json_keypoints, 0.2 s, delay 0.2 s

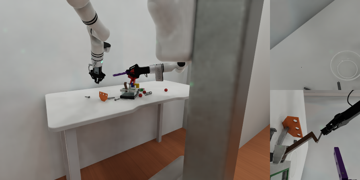R 318 75 168, 66 74 -12, 2 15 99, 16. L 367 266 124, 61 -20 -77, -61 -74 -30, 11. Camera -428 576 273, 78 -58 -24, -60 -80 0
{"right": {"points": [238.6, -13.8, 182.9, 317.9, 72.1, 150.2, 318.7, 77.4, 186.0]}, "left": {"points": [293.9, 289.3, 216.5, 357.7, 254.4, 119.8, 376.6, 277.3, 128.9]}}

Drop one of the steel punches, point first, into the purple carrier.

{"right": {"points": [238.7, -13.7, 183.0, 318.2, 73.1, 157.2, 318.7, 76.4, 179.2]}, "left": {"points": [300.8, 249.3, 267.7, 356.1, 235.9, 161.6, 370.8, 246.6, 169.7]}}
